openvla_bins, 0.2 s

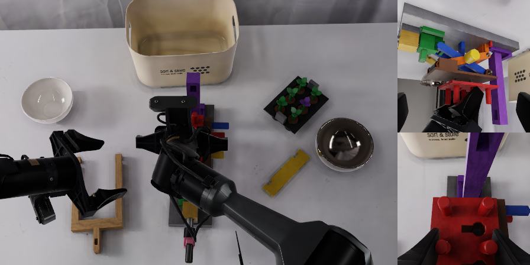R -27 1 918, 4 -23 97, 100 2 -3, 48. L -167 66 854, 69 -3 72, -46 -79 40, 99. Camera 968, 0 -45 -89

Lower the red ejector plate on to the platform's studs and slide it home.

128 130 130 128 128 128 12 128 128 128 128 128 128 255
